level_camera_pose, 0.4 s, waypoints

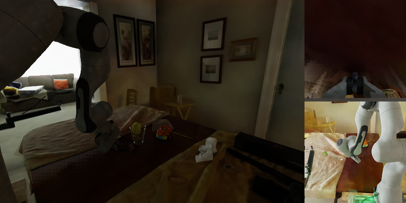R -195 463 720, 57 82 -7, 12 -1 99, 6. Camera 480, 0 27 96, 100 0 0
R451616430557582493512499599006

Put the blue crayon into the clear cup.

R455588433528596496512500599003
